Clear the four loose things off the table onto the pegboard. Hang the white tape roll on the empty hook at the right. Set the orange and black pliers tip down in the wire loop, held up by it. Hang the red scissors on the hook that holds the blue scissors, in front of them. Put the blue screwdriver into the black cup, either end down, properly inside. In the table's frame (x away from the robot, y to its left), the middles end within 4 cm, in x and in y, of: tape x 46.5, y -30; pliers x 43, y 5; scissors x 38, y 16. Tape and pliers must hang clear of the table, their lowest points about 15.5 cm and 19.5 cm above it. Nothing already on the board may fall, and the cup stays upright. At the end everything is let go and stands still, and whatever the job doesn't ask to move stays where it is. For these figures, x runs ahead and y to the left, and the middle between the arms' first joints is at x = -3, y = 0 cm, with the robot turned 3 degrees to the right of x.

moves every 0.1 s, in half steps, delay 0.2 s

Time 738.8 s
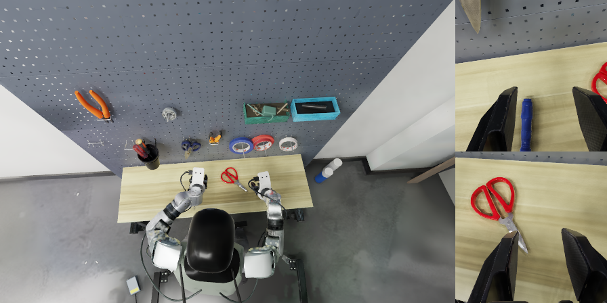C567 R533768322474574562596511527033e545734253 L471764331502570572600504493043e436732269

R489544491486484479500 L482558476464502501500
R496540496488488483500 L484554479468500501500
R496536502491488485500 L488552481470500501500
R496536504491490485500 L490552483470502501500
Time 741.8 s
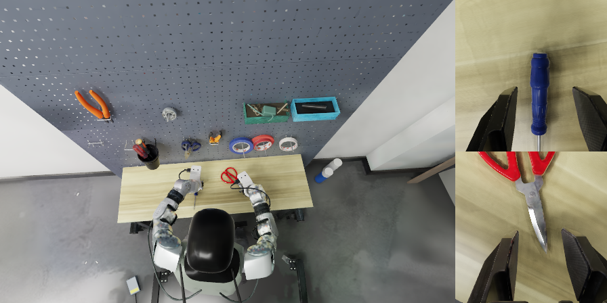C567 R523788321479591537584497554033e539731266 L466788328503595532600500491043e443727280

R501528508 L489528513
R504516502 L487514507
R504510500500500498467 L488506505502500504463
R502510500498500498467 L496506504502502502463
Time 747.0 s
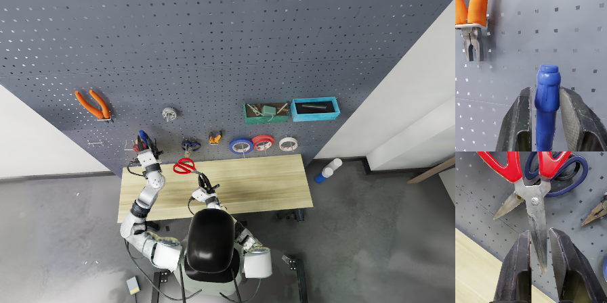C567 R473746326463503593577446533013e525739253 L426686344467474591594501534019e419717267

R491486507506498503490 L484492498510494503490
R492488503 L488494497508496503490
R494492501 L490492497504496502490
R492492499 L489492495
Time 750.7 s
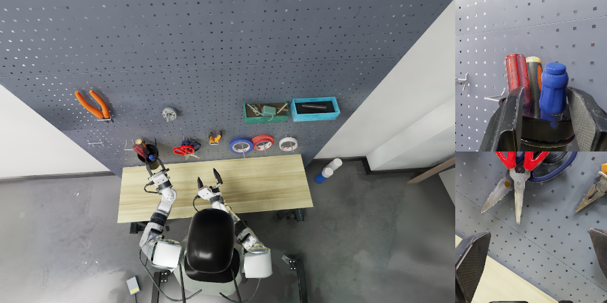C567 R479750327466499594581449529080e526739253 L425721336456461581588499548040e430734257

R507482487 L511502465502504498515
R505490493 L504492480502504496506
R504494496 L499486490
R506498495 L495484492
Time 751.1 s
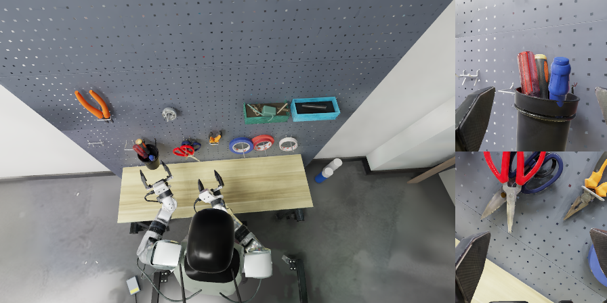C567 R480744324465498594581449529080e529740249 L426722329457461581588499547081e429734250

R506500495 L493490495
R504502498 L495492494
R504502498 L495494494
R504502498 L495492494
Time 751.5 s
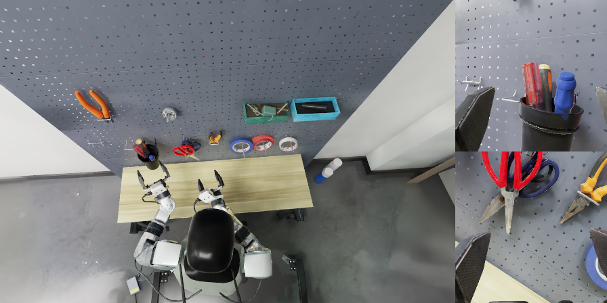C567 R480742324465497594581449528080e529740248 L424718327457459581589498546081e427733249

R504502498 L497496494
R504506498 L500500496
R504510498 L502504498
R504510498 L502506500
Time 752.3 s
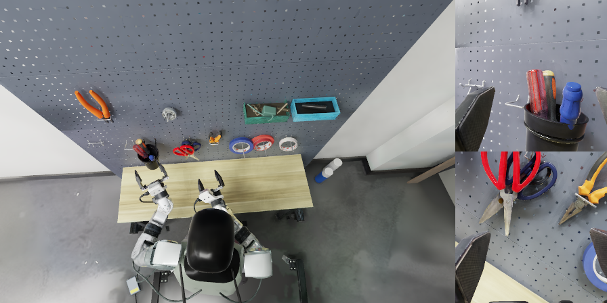C567 R480741323465498594581448529080e529740248 L423716327457460581589498546081e425732248

L504502500
hold
hold
hold
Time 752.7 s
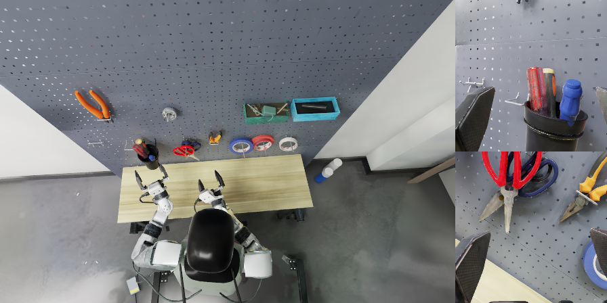C567 R480742323466499594580448529080e529740248 L423717326457461581589498546081e425732247

hold
hold
hold
hold
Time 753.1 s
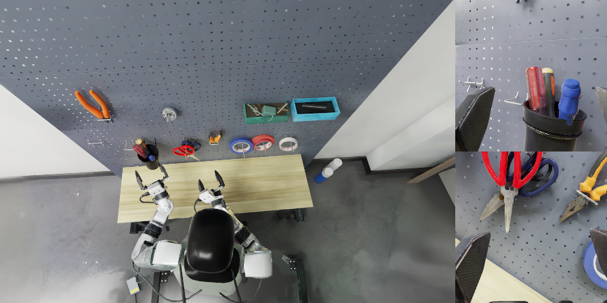C567 R480742323466499594580448529080e529740248 L423717326457461581589498546081e425732247

hold
hold
hold
hold
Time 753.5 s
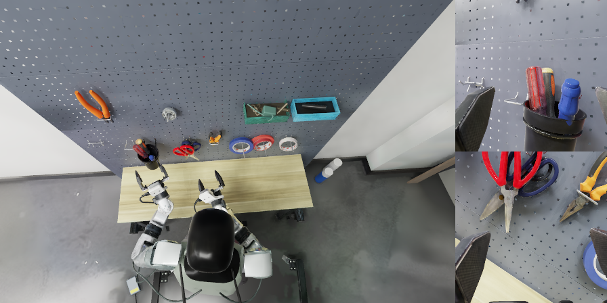C567 R480742323466499594580448529080e529740248 L423717326457461581589498546081e425732247

hold
hold
hold
hold
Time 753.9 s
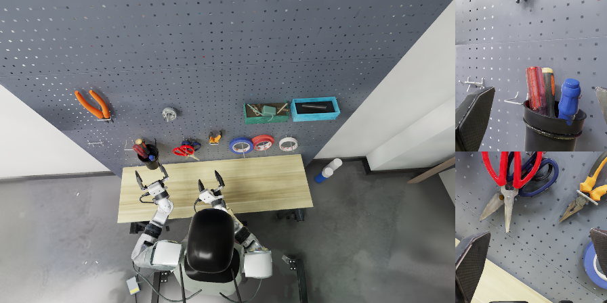C567 R480742323466499594580448529080e529740248 L423717326457461581589498546081e425732247

done
